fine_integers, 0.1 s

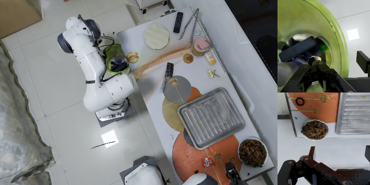R 346 -300 393, 47 2 -88, -2 100 2, 88. L 8 687 -281, 5 -45 -89, -98 17 -14, 58. Camera 53 30 1194, 9 19 -98, 91 -42 0
34600,-29984,39317,-147,26483,293,8780,756,68714,-28121,17901,-22010,5685,5764

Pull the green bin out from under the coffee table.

34600,-29983,39318,-147,26483,293,8780,651,68813,-28122,17926,-22057,5589,1731
